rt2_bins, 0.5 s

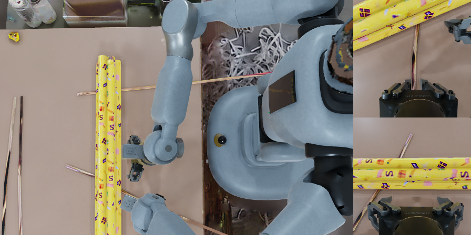R 500 126 37, 43 5 -90, 2 -100 -5, 102. L 402 279 32, 1 -1 -100, -37 -93 1, 20. Camera 333 203 1361, 0 -17 -99, -100 1 0

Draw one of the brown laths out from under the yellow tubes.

0 129 131 125 128 130 128 0 128 129 126 128 128 128 205
